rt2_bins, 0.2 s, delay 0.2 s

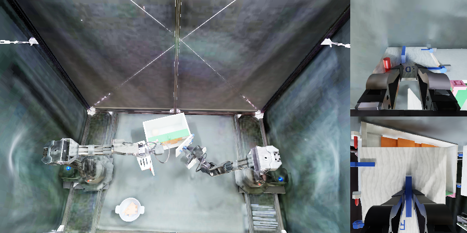R 130 -65 119, 66 70 -26, -73 68 -2, 8. L 55 150 143, 5 -16 -99, 96 27 0, 17. Camera -238 6 1242, 46 0 -89, 2 -100 2

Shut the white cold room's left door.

0 128 128 128 128 128 128 255 141 117 128 128 128 128 189
